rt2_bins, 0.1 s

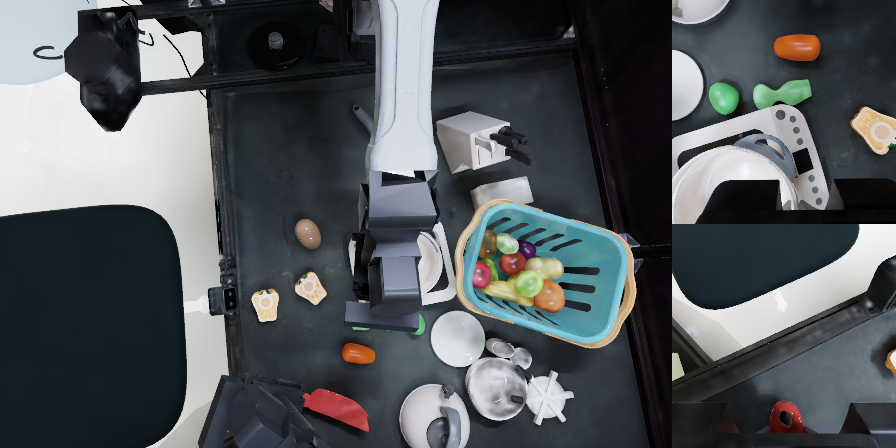R -250 -172 36, -47 18 -86, 43 90 -5, 28. L -53 37 89, -7 -37 -92, -97 22 -2, 7. Camera -119 31 704, 1 11 -99, 99 -14 0

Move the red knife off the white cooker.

0 128 128 125 128 128 128 178 128 128 127 129 128 128 248
